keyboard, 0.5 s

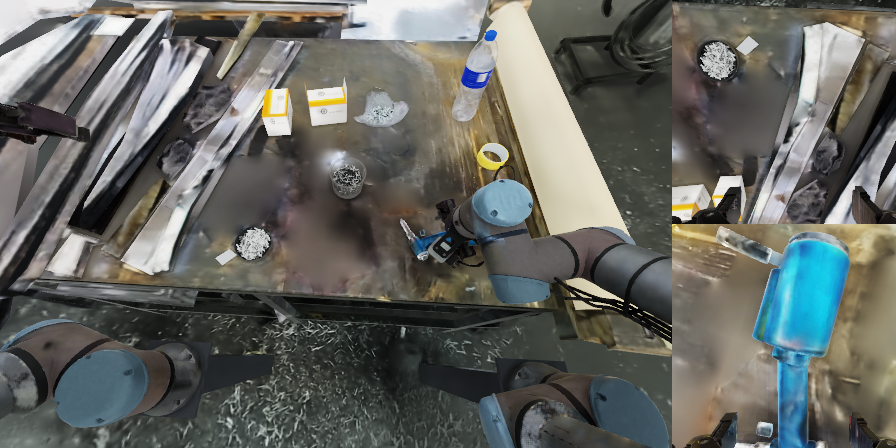R 281 665 288, 7 97 24, 27 21 -94, 88. L -462 327 324, 2 89 46, -100 1 3, 88. Camera 760, -2 90 44, 100 2 0

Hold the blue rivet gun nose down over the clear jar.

R> d6 f21 w5 x22
